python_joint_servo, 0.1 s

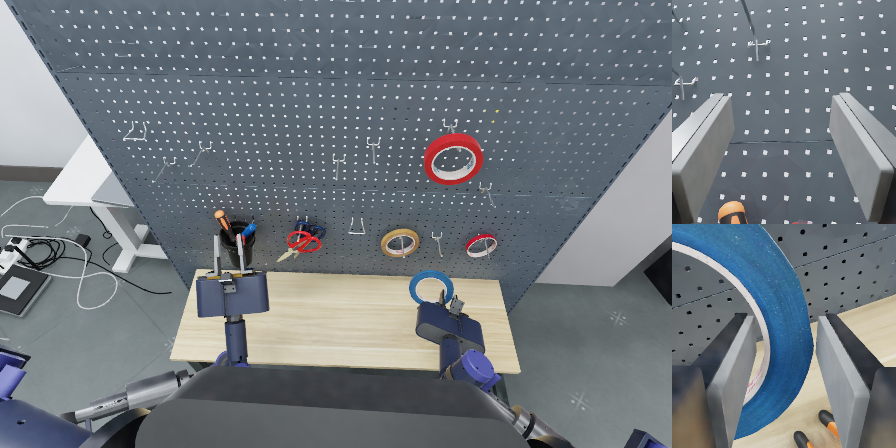R joints 99 -76 -126 -104 -42 74 81, 464 -268 172, 89 -18 -42, -28 -94 -18, 26. L joints 82 79 -40 -73 120 88 -120, 464 277 388, 76 11 64, 14 -99 1, 44. Camera -39 -3 1092, 62 4 -78, 6 -100 -1
right.servo_j([1.731, -1.328, -2.198, -1.818, -0.725, 1.291, 1.405])
right.gripper.move(0.026)
left.servo_j([1.433, 1.382, -0.702, -1.279, 2.086, 1.540, -2.097])
left.gripper.move(0.044)

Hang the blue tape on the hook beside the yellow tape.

right.servo_j([1.727, -1.257, -2.259, -1.816, -0.834, 1.218, 1.451])
right.gripper.move(0.000)
